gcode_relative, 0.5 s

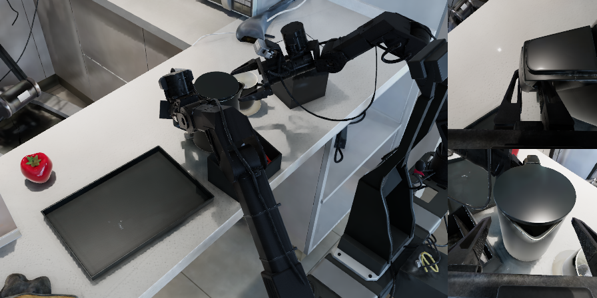R 473 -14 179, 56 75 -34, 80 -59 0, 101. L 574 116 124, 71 -41 -57, -60 -78 -19, 19. Camera -207 745 972, 49 -51 -71, -72 -70 0

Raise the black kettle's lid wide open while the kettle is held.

T1 G91 G1 X12.3 Y9.5 Z3.2 A0.4 B-0.3 C-1.3 S101.0
T2 G91 G1 X0.5 Y-0.3 Z0.0 A0.0 B0.0 C0.0 S0.0
